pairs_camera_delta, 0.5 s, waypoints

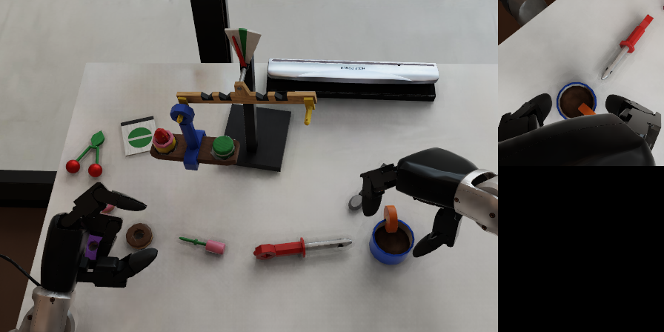R 179 77 710, -33 73 59, -71 -61 36, 63, tips -16 40 127, -18 112 125, -48 37 56. L -120 72 645, 98 -14 -12, -16 -97 -17, 45, tips 25 58 123, 28 112 129, 51 42 48. Camera 708, -4 -50 -87

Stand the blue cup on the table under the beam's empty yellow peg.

R: position x=+0 y=+17 z=+19 rotation rx=-0.4 ry=+0.5 rz=-0.5 grip=+6 thumb thumb_x=+0 thumb_y=+1 thumb_z=+0 index index_x=+0 index_y=+0 index_z=+0 | L: position x=+0 y=+0 z=+0 grip=+7 thumb thumb_x=+0 thumb_y=+0 thumb_z=+0 middle middle_x=+0 middle_y=+0 middle_z=+0
